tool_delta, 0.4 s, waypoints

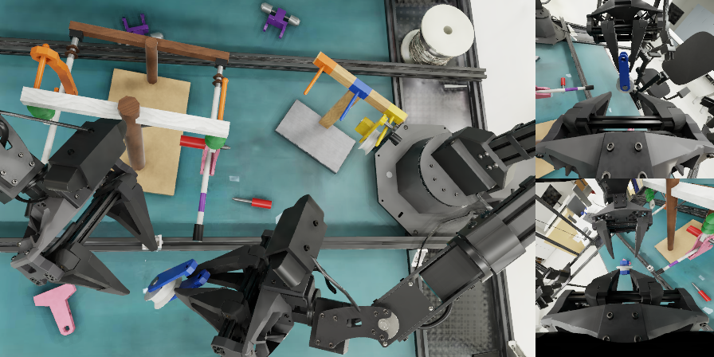R 38 535 3, -85 50 18, 44 46 77, 20. L -28 556 25, 71 40 -58, -42 -42 -80, 57. Camera 758, 22 95 22, 98 -22 0

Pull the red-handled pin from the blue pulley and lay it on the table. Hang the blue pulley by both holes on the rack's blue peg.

R512563469461502525487 L460454503540492530501
